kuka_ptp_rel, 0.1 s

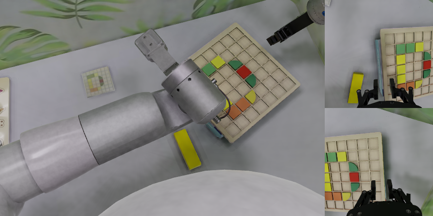R joints 77 64 -95 -76 78 53 22, 489 -351 118, 23 27 -94, 40 -90 -17, 22. L joints -63 0 86 -85 -140 -18 80, 391 -125 118, 29 -15 -94, 38 -89 26, 22. Camera 108 23 904, 34 -10 -94, -27 -96 0

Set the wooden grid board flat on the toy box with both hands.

END
